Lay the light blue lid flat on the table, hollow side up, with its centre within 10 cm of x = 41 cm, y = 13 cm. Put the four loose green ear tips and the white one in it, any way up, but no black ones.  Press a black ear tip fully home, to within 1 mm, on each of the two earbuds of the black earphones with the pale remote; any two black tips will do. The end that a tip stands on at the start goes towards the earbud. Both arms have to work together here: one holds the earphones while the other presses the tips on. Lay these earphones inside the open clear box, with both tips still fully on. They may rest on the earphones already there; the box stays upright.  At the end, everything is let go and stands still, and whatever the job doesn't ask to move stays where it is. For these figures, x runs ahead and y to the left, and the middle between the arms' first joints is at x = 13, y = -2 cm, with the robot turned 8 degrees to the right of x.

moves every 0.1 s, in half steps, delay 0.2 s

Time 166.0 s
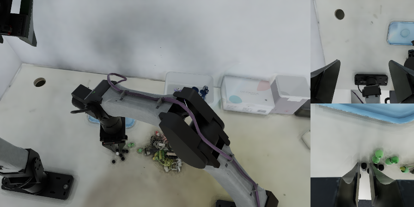C558 R467673319501600503600499508011 L409598363505588547599501488087

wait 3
R500486502
R500474502
R500458500
R500442500
R500444500
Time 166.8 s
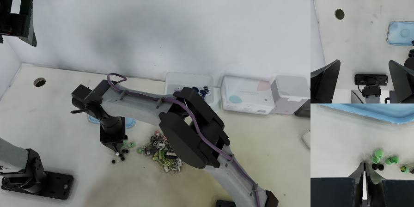C558 R467673319501600502600499508003 L409598363505588547599501488087

R504454497
R509466495
R511468494
R508468497
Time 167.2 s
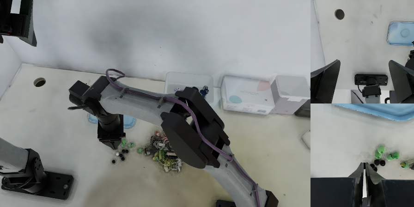C558 R466669320500600503600500508003 L409598363505588547599501488087

R508468497
R506472497
R506480497
R504484497
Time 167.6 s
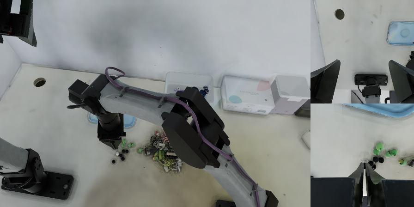C558 R467667320501600502600499508003 L409598363505588547599501488087

R500486500
R498488502
R496488503
R496488503
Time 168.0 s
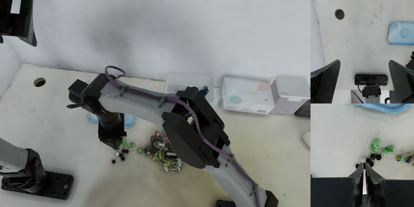C558 R468667319503600501600497508003 L409598363505588547599501488087

R496490503
R496490503
R496490503
R496490503
R496492503
R498496502
hold
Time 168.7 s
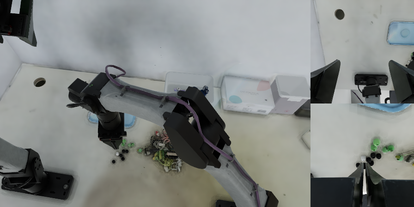C558 R468666319502600502600498508003 L409598363505588547599501488087

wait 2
R500478500 L513514492496502501500
R502454500 L528526484494502501500
R516438498502500500498 L547544473490504501487
R534432495 L554548468490504503487
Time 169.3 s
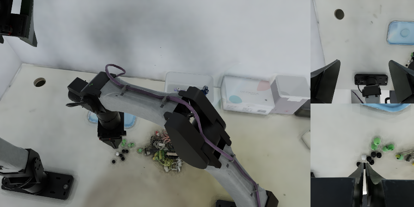C558 R467664319501600503600499508003 L410599362506589546599500487087

R547436491501500496498 L552546468493500505492
R565454490503498495498 L550546470495498505491
R584472492507498493498 L551548472493496505491
R598486494508498489498 L551550472493496505494
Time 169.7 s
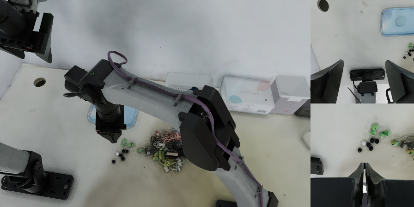C558 R469652319496600505600503509003 L420608356508593537598500480073

R566498507509498493498 L534534483497494505500
R561500513514498496498 L534536481497494505490
R567504514516498498498 L539538478497496505490
R585502512516498496498 L548550469493498505493
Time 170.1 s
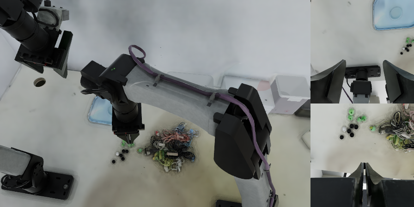C558 R482645316498600507600502509003 L430616351506595530597501477063

R559500518516498498498 L537538476496496503500
R557498520516498498498 L533538479496494503490
R565504515516496496498 L539542478495496505491
R582504510515496494498 L548552471491498505494
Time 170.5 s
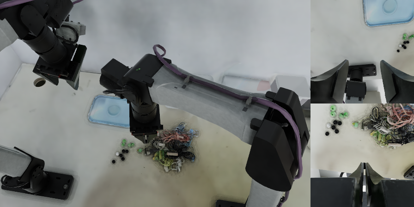C558 R493641315497599512600502509003 L437624347506597524597501474053

R565502515516498496498 L539542478493498505500
R561498517516498498498 L538548480491496505490
R567502514516496496498 L541556480489496508490
R583504512515498492498 L550566470487498508494
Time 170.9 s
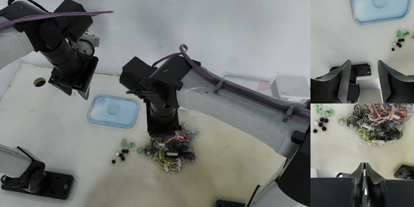C558 R504637314495599517600503509003 L445629342506598520596500472044

R565504513513498492498 L539554476489498508500
R565502513513496494498 L537552478489496506491
R572504510513496492498 L543554476489496506491
R588502507513496490498 L552564468485498506494
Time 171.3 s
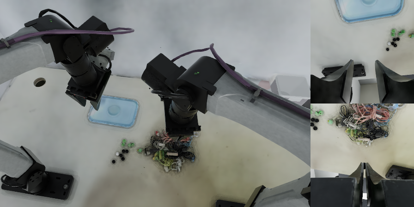C558 R514634314494597522599504510003 L453637338504599515595501469035

R566502510513496490498 L540554470487500506500
R570502508511496490498 L540554470487498506490
R579506504508496487498 L544554467484498504490
R595504502508498487498 L555566460481500507494
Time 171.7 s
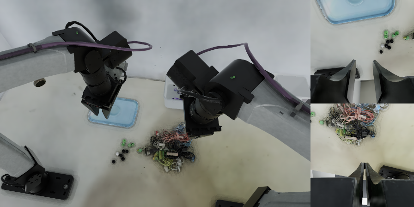C558 R523631314492596528599506510003 L459644335502599511594502467028

R571504500506496489498 L539554464482500505500
R568506498506494487498 L532544467484498502495
R566510498502494488498 L522532472486498502494
R571510500502496488498 L522532472486498504500
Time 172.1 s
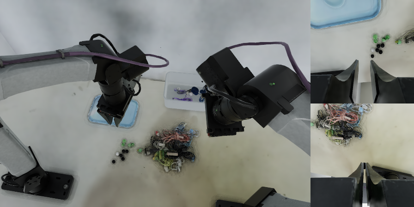C558 R535627313492593535599505510003 L468652331500600506594502465019

R562508497501494490498 L520534471486500504500
R542512494499492490498 L515526476488498504500
R532516495497492492498 L509516480490498501500
R526518498495492493498 L502512484490498503500
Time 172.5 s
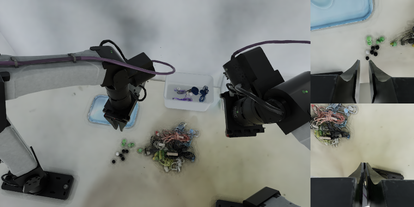C558 R545624313494591540600503509003 L471655329500600504593501465015

R526518500495494495498 L500510484490498503500
R522518501495494495498 L498510484490498503500
R518518499495494495498 L498510484490498503500
R516518500495494495498 L498508486492498503500
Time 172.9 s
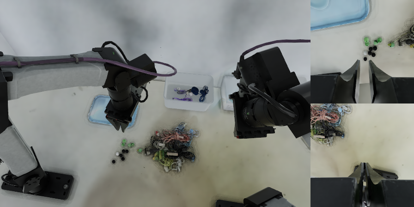C558 R550623312494591541600502510003 L472656329500600503594501465015

R518518501495496495498 L496504488494500503500
R514520502493496497498 L495502491
R508520503493496497498 L493500495
R502522502493496497498 L493502495
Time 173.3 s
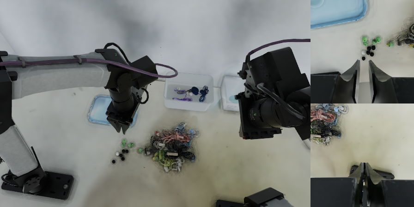C558 R552623312495591542599501510003 L472657328500600500594500466015

R500522502493496497498 L491502495
R501522504493498497498 L492502497
R501522504493498497498 L492502497
R499518506495498497498 L493500497
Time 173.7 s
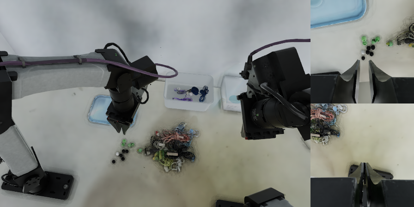C558 R553623312495591542599501512003 L472657328500600500594500466015

R499512508 L493500497
R497506510 L494500499
R497502510 L496502499
R497498510
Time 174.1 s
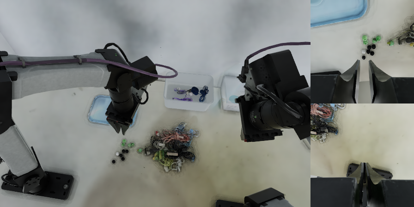C558 R553626311496592538599499513003 L472657327499600499594501466015

R497498508
R499498504
hold
hold
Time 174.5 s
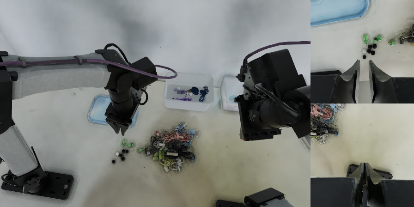C558 R553625312495592539599500513003 L471657327499600499594501466015

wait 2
L503512504
L505526503
L507538505
L513542508
L520536513505500493500
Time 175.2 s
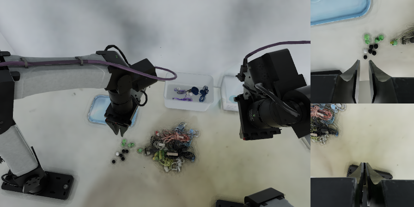C558 R553625312495592540599500513003 L470659326497600498594502466015

L523528517507500491500
L522522515507500491500
L520522515507500491500
L518522514505500493500
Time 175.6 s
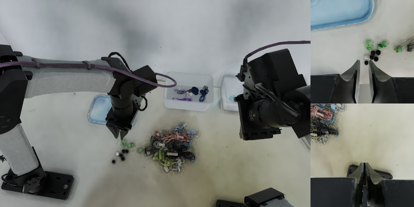C558 R553625312495592540599500513003 L470664326496600497594503465015

L518524512505500493500
L518520512505500493500
L516514512505500493500
L518508512505500493500
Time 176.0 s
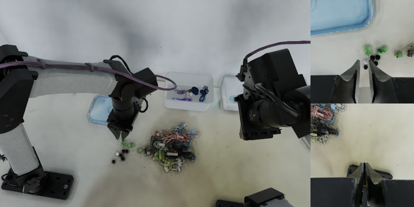C558 R553625312495592540599500513003 L470667326495600497594503465015

L516504512505500493500
L516504512505500493500
L516504512505500493500
L513504508505500495500
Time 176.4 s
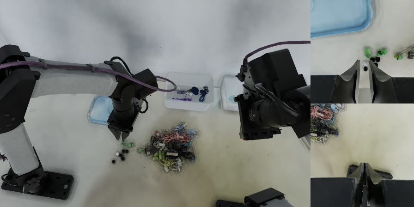C558 R553625312495592540599500513003 L471668327496600497594503466015

L509502507
L505502503
hold
hold
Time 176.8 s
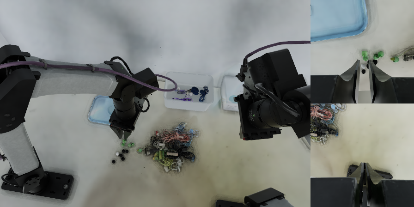C558 R553625312495592540599500513003 L472668328499600499594501466015

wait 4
L498506502
L499514504
L499516504
L499514504
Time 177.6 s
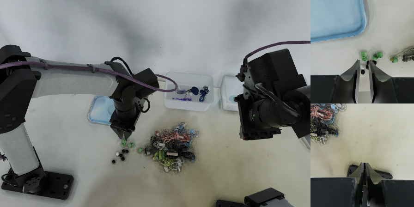C558 R553625312495592540599500513003 L473669328499600499594501466015

L501510506
L501510506
L501510506
L501510506
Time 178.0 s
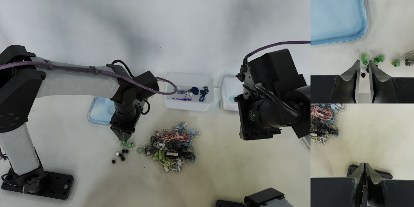C558 R553625312495592540599500513003 L472671328498600499594501466015

L501508506
L501508506
L499508506
L501508506
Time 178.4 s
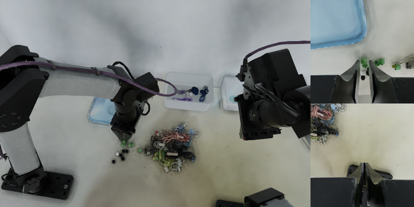C558 R553625312495592540599500513003 L473672328498600499594501466015

L501506506
L501504504
L499502504
L499502504
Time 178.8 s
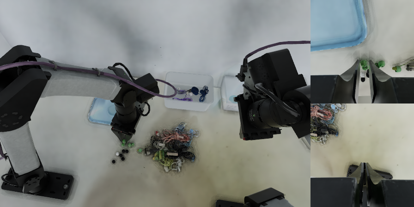C558 R553625312495592540599500513003 L473673328498600499594501466015

L499502506
L499502504
L501502504
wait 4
L498500500500500500485
L498500500500500500485
L496500501500500502490
L496500501500500502491
L496500501500500502490
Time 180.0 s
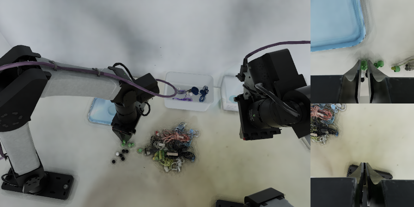C558 R553625312495592540599500513003 L473673327499600498594500466010

L498488502
L498474502
L498458502
L498442502
L498442502
L501448504
L501454504
L501456504
L503456506
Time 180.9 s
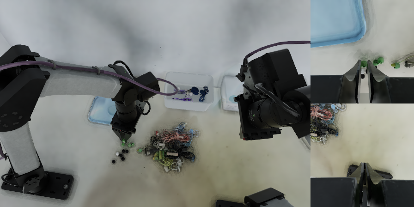C558 R553625312495592540599500513003 L472672327497600497594502466010

L503456506
L503462506
L498478502
L494494499
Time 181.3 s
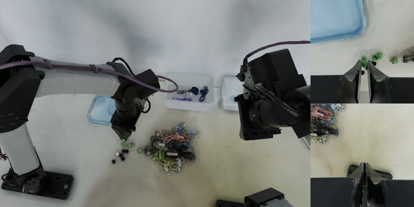C558 R553625312495592540599500513003 L473667328500600499594500466010

L494502499
L498504500
hold
L502504502
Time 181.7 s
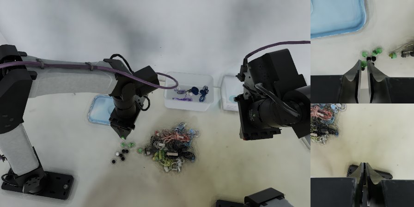C558 R553625312495592540599500513003 L473666328498600499594501466010

L502504502
L502504502
L502504502
L502504502
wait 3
L502502524
L501502546
L498502571
L493502578
L490502568496504503491
